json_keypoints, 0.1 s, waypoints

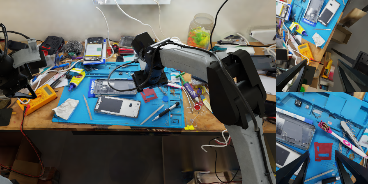R 430 -37 44, 29 12 -95, 36 -93 -1, 66. L 312 309 193, 13 -32 -94, -92 -40 1, 77. Camera -123 -5 703, 62 0 -78, 0 -100 -1
{"right": {"points": [395.2, -52.0, 157.9, 414.8, 2.8, 44.6, 445.2, -77.1, 43.4]}, "left": {"points": [297.1, 347.1, 306.3, 267.9, 289.6, 194.1, 356.8, 328.7, 192.9]}}

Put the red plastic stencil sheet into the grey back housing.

{"right": {"points": [392.4, -52.9, 131.2, 406.6, -1.6, 15.3, 437.1, -82.3, 15.4]}, "left": {"points": [297.4, 347.0, 306.9, 267.8, 289.5, 194.7, 357.2, 328.7, 193.4]}}
